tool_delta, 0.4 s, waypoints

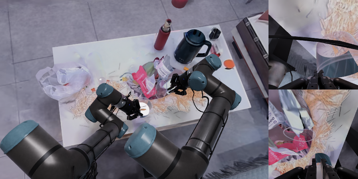R 295 999 344, -40 91 -14, 35 0 -94, 13. L 130 1088 218, 67 71 -23, 34 -1 94, 4. Camera 1236, 8 94 32, 100 -9 0

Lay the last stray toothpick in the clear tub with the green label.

R506501495500500500499 L560374439500500500496
